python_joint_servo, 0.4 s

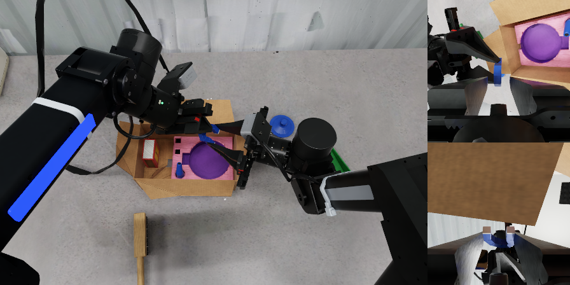R joints 7 112 36 67 -57 -10, 377 -63 198, 43 90 -9, -90 43 0, 39. L joints -25 120 106 -57 36 -8, 385 -35 222, -4 -64 -77, 35 71 -61, 32. Camera 139 -20 740, 38 -6 -92, -12 -99 1
right.servo_j([0.121, 1.957, 0.628, 1.172, -1.000, -0.167])
right.gripper.move(0.039)
left.servo_j([-0.431, 2.098, 1.846, -0.993, 0.620, -0.145])
left.gripper.move(0.032)

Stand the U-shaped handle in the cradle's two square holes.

right.servo_j([0.122, 1.956, 0.626, 1.170, -1.001, -0.168])
right.gripper.move(0.000)
left.servo_j([-0.438, 2.093, 1.823, -0.957, 0.618, -0.165])
left.gripper.move(0.000)
